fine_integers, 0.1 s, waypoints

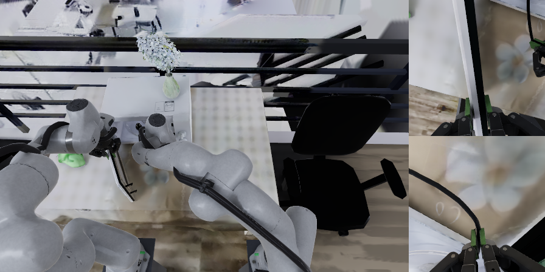R 500 261 90, 16 26 -95, -84 54 1, 7. L 376 397 247, -1 0 -100, 44 -90 -1, 22. Camera -140 -28 1201, 55 1 -84, 2 -100 0
50048,26145,9036,-13785,25140,2264,702,37608,39747,24655,-30570,-7061,80,2155

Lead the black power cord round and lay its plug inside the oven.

51920,26887,8738,-13205,25829,1723,0,37554,39847,24654,-30603,-7035,54,34
